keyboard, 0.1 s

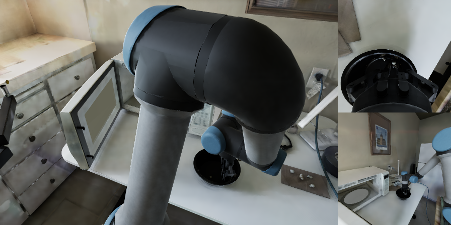R 223 701 529, 3 99 -13, -1 -13 -99, 17. Camera 728, 0 60 80, 100 -1 0

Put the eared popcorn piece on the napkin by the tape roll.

> a1 r1 w1 x2
